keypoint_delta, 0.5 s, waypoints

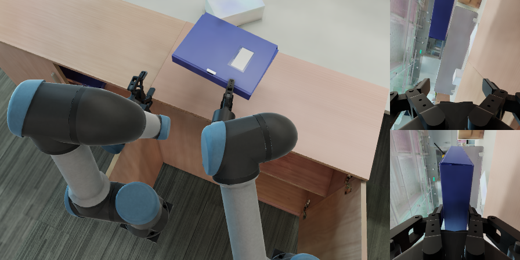R 124 1042 628, 22 0 98, 0 100 0, 35. L -172 1098 687, 37 9 92, 22 96 -18, 85. Camera 1213, 0 91 41, 100 0 0

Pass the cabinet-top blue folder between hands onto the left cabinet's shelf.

R500499500500536501500466500 L649455497539489484585471448
